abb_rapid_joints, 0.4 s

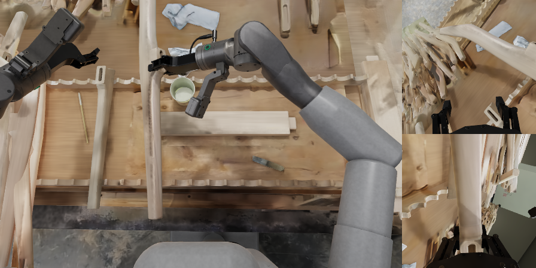R joints 87 17 -80 -64 -17 -43 26, 519 150 205, 10 87 -48, -18 49 85, 29. L joints 26 110 -47 -106 -71 46 -18, 535 302 315, 81 -21 -54, -52 -68 -51, 72. Camera 164 -5 824, 28 6 -96, 2 -100 -5
T_ROB_R: MoveAbsJ [87.4,16.6,-80.0,-63.9,-17.4,-42.9,25.7], vmax, fine, tool0;
T_ROB_R: g_MoveTo 29.2;
T_ROB_L: MoveAbsJ [26.3,110.0,-47.3,-105.9,-71.3,46.3,-17.7], vmax, fine, tool0;
T_ROB_L: g_MoveTo 72.0;

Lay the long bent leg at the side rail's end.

T_ROB_R: MoveAbsJ [85.6,15.1,-77.9,-62.1,-17.8,-43.1,24.7], vmax, fine, tool0;
T_ROB_R: g_MoveTo 0.0;
T_ROB_L: g_MoveTo 72.4;
